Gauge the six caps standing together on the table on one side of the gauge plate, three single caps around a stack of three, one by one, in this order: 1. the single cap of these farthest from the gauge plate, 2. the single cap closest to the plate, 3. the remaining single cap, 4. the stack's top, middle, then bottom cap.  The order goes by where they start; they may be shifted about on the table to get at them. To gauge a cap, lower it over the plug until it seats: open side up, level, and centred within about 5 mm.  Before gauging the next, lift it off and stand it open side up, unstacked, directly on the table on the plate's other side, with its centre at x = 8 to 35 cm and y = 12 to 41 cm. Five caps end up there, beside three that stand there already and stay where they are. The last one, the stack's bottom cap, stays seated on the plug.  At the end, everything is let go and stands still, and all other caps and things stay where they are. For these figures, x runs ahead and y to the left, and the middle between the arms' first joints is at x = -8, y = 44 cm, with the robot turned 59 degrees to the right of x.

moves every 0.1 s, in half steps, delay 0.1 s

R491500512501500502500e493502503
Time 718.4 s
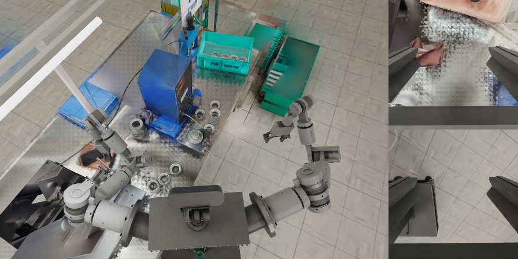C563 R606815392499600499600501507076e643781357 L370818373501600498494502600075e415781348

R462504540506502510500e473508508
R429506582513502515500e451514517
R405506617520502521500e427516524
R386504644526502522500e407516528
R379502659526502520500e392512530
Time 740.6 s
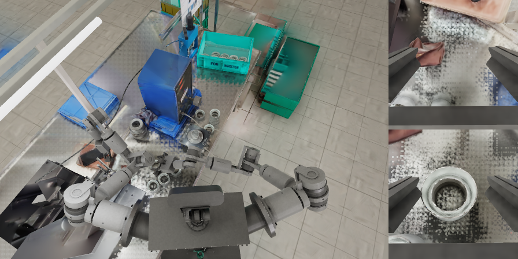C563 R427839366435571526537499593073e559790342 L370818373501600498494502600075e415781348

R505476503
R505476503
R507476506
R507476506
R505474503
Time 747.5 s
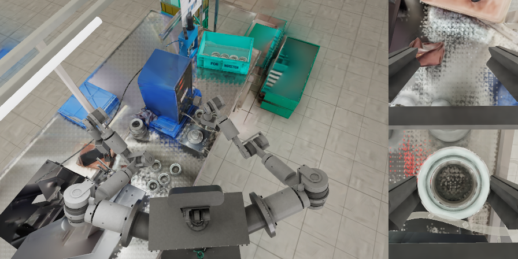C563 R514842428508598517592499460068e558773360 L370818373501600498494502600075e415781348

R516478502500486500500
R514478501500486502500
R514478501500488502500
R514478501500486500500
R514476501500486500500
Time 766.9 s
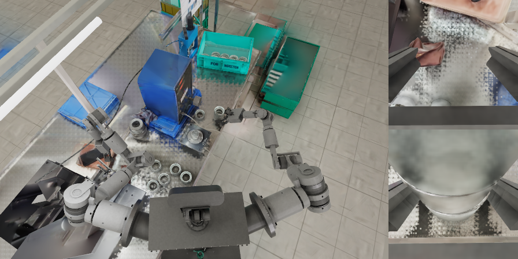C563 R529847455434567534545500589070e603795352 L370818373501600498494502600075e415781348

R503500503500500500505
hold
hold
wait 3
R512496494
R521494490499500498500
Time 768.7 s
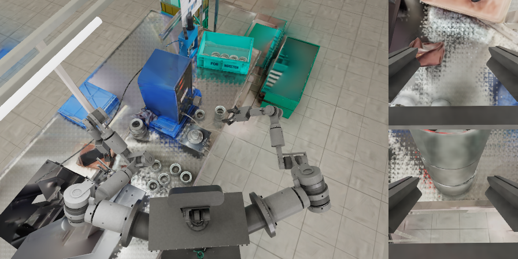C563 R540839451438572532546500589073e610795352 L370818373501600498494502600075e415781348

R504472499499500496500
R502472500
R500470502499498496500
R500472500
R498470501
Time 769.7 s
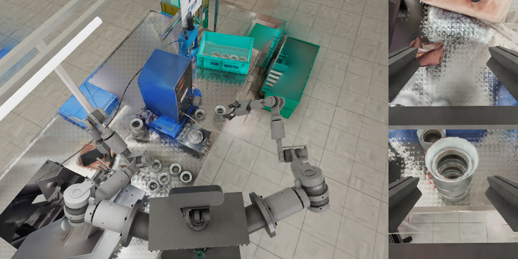C563 R540824451442576529545500589073e609789360 L370818373501600498494502600075e415781348

R500484502
R500494500
hold
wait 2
R473500502495504495500e474490513
R414494509489514487500e421472531
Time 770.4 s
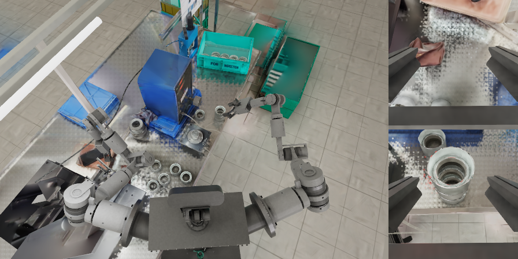C563 R539821451444577529546500589073e607787362 L370818373501600498494502600075e415781348

R372476511490520483500e382456538
R395470510497516487500e403460527
R452482505501506494500e456482510
R489496502
hold
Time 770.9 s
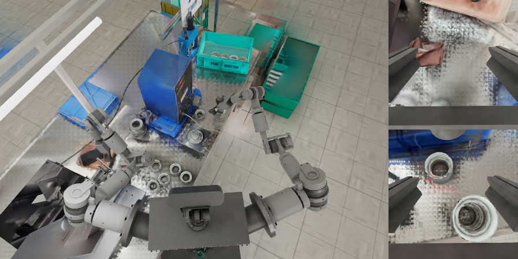C563 R518816454454583532557499582073e589780368 L370818373501600498494502600075e415781348

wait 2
R486508499498500500500e493496503
R453532499494504499500e478486507
R421558502491508494500e458476513
R411572504492510490500e445466516
R424574507494514488500e445464514
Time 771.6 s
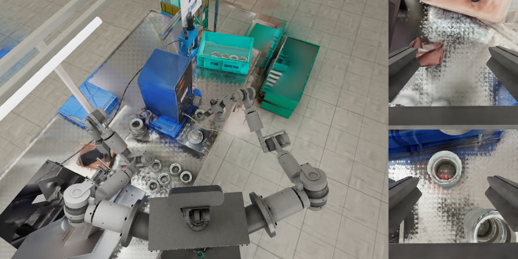C563 R508826454459586529561502579073e584777369 L370818373501600498494502600075e415781348

R448562510498514489500e455468510
R471538510500508492500e470478505
R489514504e487490503
hold
hold
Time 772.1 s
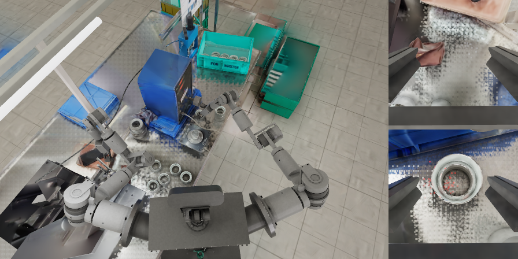C563 R498838455467589530567499574073e575771372 L370818373501600498494502600075e415781348

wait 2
R502510500
R503520503
R503524503
R502522500
R501522502
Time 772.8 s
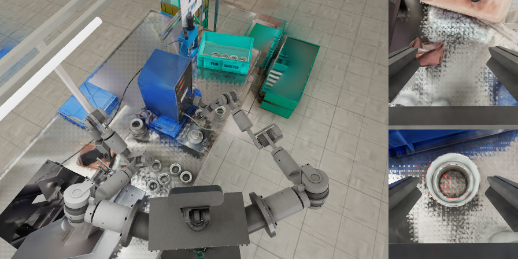C563 R498840457467589531567499574073e575771371 L370818373501600498494502600075e415781348

R501522502
R497522505
R491520510e481494495
R487514511e474486498
R485512511
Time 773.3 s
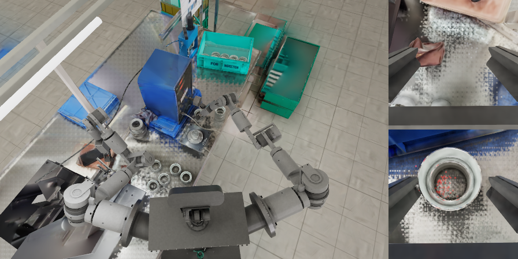C563 R497844459466588532567499574075e573770371 L370818373501600498494502600075e415781348

R500500500500500500500
R500500500500500500500
R516528477495500497500
R514500483
R519496482
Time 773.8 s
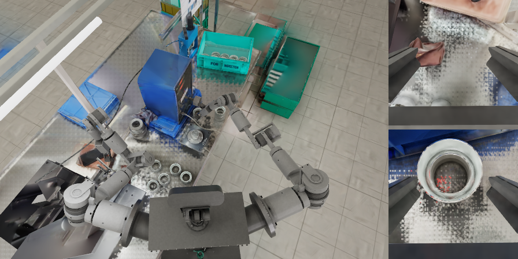C563 R497845459466589531567500574075e572769371 L370818373501600498494502600075e415781348

R510496492e512514494
R504500499
hold
hold
R493504503508506508500
R486508507519512517500
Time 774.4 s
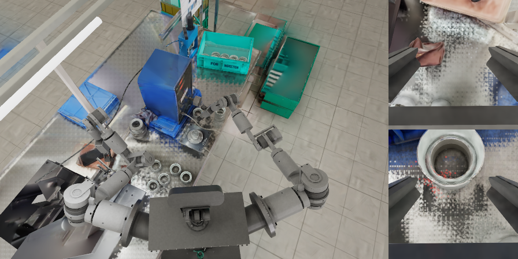C563 R499845458466588533568500573075e575774369 L370818373501600498494502600075e415781348

R486514507515510514500
R486512507510506511500
R487508513505504505500
R484506515
R484502517
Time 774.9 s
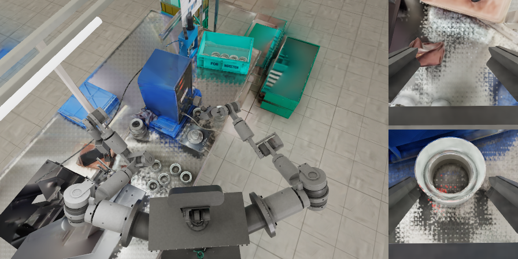C563 R495847460460581543573499568075e578782363 L370818373501600498494502600075e415781348

R483498519
R489500510500500500495
R495498503500500500495
R500500500500500500489
R500500500500500500489
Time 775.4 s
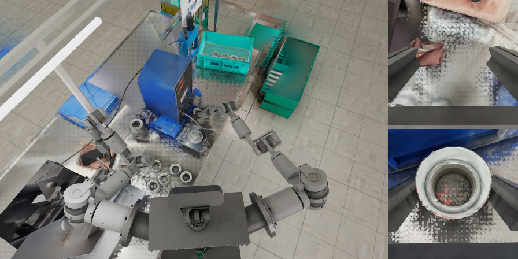C563 R493848463461581544573499568070e575778365 L370818373501600498494502600075e415781348

R500500500500500500495
R500500500500500500495
R499488496500500500495
R499478494500500500505
R500478490
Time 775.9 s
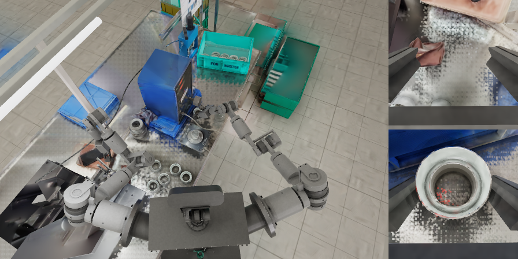C563 R493847462461581543573499568070e575779365 L370818373501600498494502600075e415781348

R501480486e497514485
R502480484e496516483
R502480484
R500480482
R502480482
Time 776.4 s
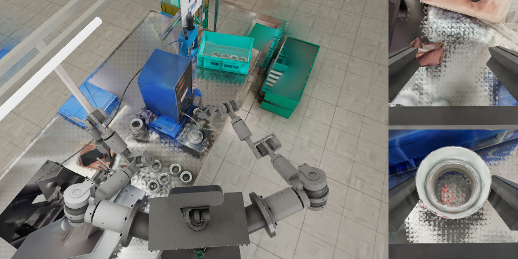C563 R493842458461581543573499568070e575781362 L370818373501600498494502600075e415781348

R502480484
R502482484
R502482484
R500480484
R500480484
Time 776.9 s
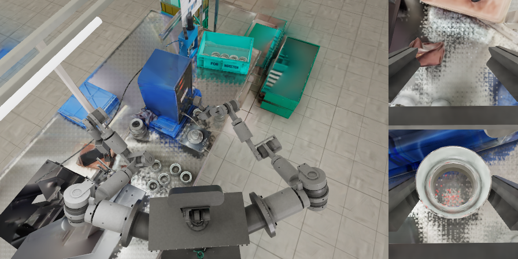C563 R494836453461582543573499568070e576784361 L370818373501600498494502600075e415781348

R502480482
R502480482
R502480484e493508488
R500488490e492506490
R499498496
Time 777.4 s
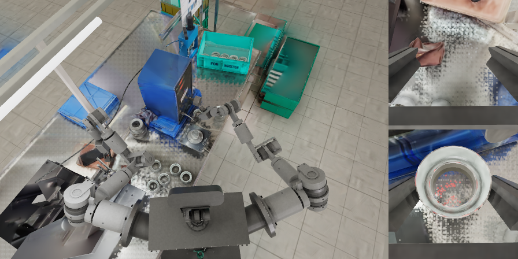C563 R494831449461582543573499568070e576785359 L370818373501600498494502600075e415781348

hold
hold
hold
hold
hold
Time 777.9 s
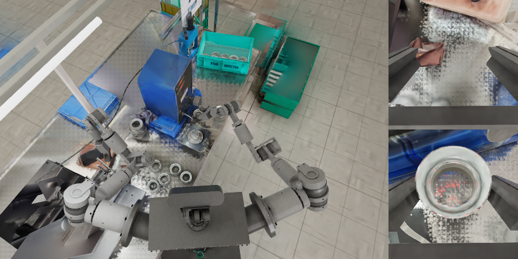C563 R494831449461582543573499568070e576785359 L370818373501600498494502600075e415781348

R494484499501498502500e505498505
R484446488505498505500e519496515
R469408464508494510500e536490529
R461398429508488510500e552484539
R469420388503482503500e560480543
R486456359501476496500e562476541
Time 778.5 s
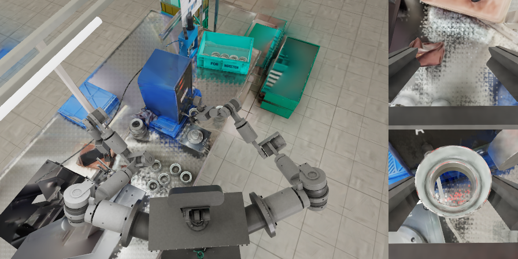C563 R487813437453577544569501572070e584783364 L370818373501600498494502600075e415781348

R507492354496478491500e562478535
R523518374494482488500e549480528
R523518421496488491500e531486516
R513510470499496496500e511494507
R503502497
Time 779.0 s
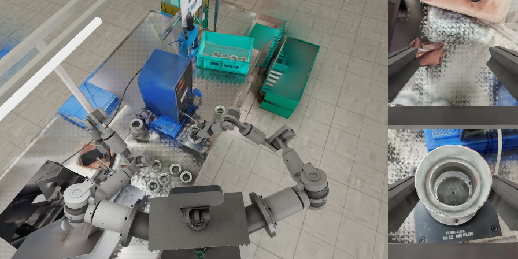C563 R489813408453581534558500582070e596779371 L370818373501600498494502600075e415781348

hold
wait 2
R500510498
R501520496
R500514498
R500514500e489522479
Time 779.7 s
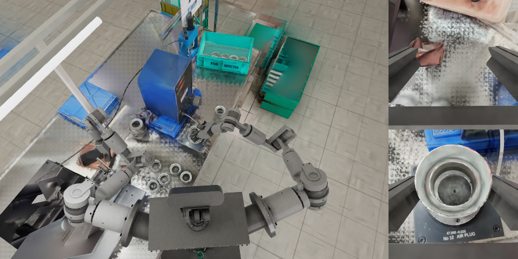C563 R489815407452581534557500582070e597780371 L370818373501600498494502600075e415781348

R500518500e488528473
R500518498
R500514500
R500514500
R500514500e494516482
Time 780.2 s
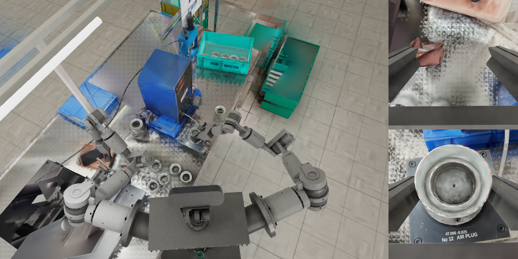C563 R489819407452581534558500582070e596784367 L370818373501600498494502600075e415781348

R500512500e490516481
R499510498
R500510500
R500508500
R500508500
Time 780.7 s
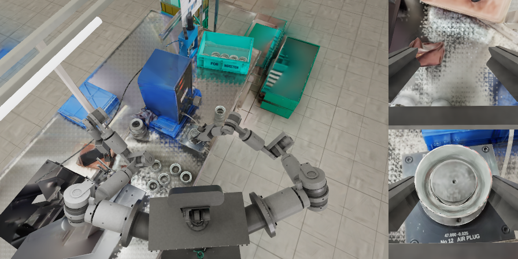C563 R489822407453581534558500582070e596787364 L370818373501600498494502600075e415781348

R500508500
R500508500e493510486
R500506500e491512486
R500504500
R500504500
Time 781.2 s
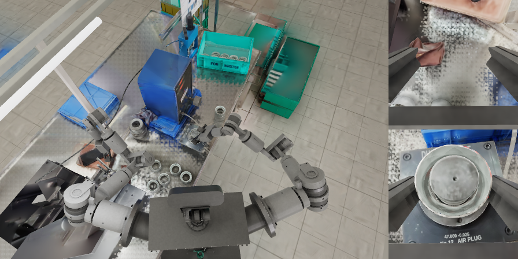C563 R489823407453581534558500582070e595789362 L370818373501600498494502600075e415781348

R500504500
R500506500
R500506500
R500504500
R500504500
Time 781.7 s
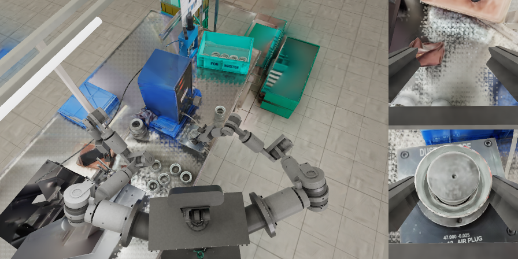C563 R490825407453581534558500582070e596789361 L370818373501600498494502600075e415781348

R500504500
R500506500
R500506500e494508490
R500504500e492508490
hold
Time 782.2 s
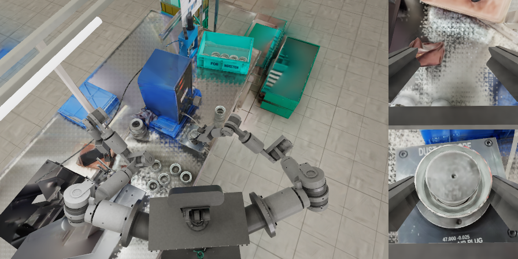C563 R489825408452581534558499582070e595790360 L370818373501600498494502600075e415781348

hold
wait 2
R498474501e491488512
R496414501e473462537
R498370500e459442552
R499390498e466450541
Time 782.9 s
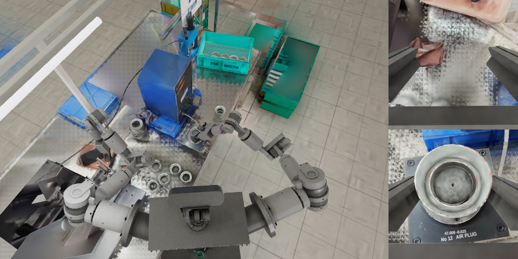C563 R490815407453582534558499581070e592787363 L370818373501600498494502600075e415781348

R499450498e483476519
R500490500
hold
hold
hold
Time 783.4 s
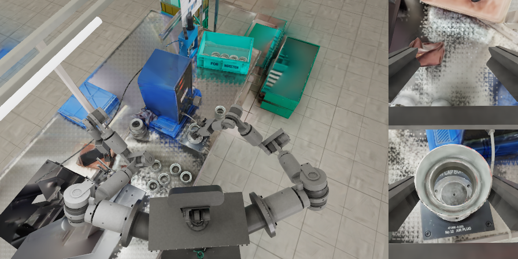C563 R489805407453581534558499582070e588781368 L370818373501600498494502600075e415781348

hold
R488504499500498500500e492500498
R460514497498496501500e475500494
R422528492495492503500e454502485
R391542485495490505500e436504477
R372556476495488505500e423504468
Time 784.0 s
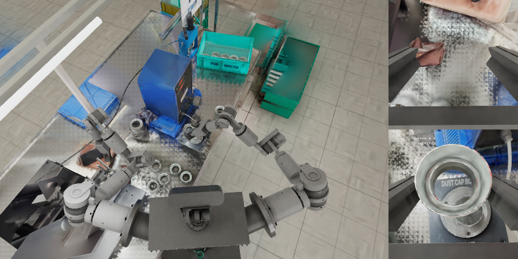C563 R477809406450581531554502584070e581781365 L370818373501600498494502600075e415781348

R364568468498486501500e415500462
R366576458500486500500e414498455
R376578450502486500500e419498452
R393576446504486499500e427496452
R413566449505486497500e438492457
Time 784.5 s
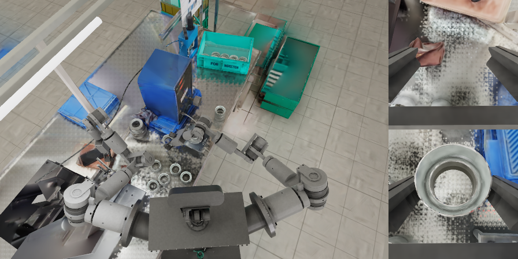C563 R445829397446581524543503590070e561781355 L370818373501600498494502600075e415781348

R438552459505490497500e450492466
R465532475502494499500e472496479
R486510489e488498491
R495500497
hold
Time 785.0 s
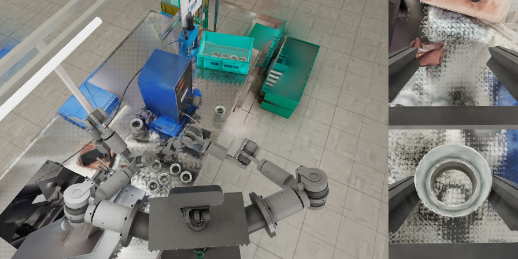C563 R434838389446581522537500593070e552780349 L370818373501600498494502600075e415781348

hold
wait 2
R500510500
R502520500
R500524500
R500526500
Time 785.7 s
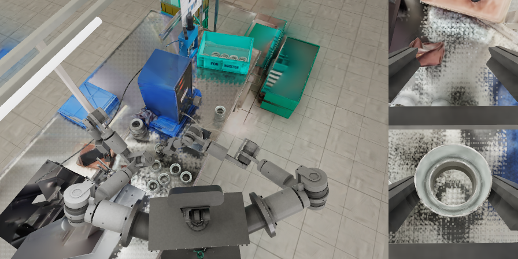C563 R434840390446581522538500593070e552781348 L370818373501600498494502600075e415781348

R500524498
R500524498
R500524500
R500524500
R500520498
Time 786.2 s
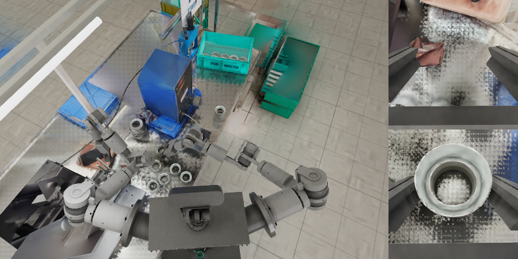C563 R434847390446581522538499593070e553782347 L370818373501600498494502600075e415781348

R500518498
R500510500500500500514
R500504500500500500505
hold
hold
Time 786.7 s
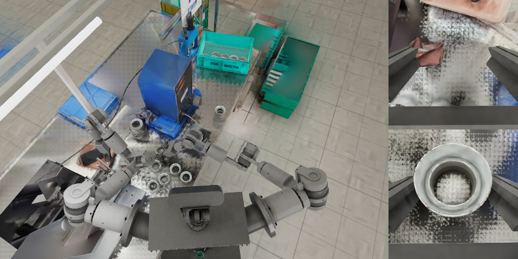C563 R433848390445581523537499593072e553783346 L370818373501600498494502600075e415781348

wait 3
R500490498
R500478500
R502474500
R502474500
R503474503
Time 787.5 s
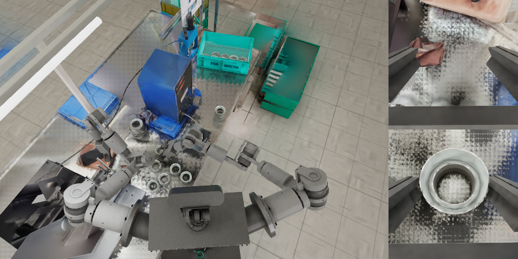C563 R433845389445581522537500593073e553782347 L370818373501600498494502600075e415781348

R503474505
R505476505
R507476506
R507476506
R507474506
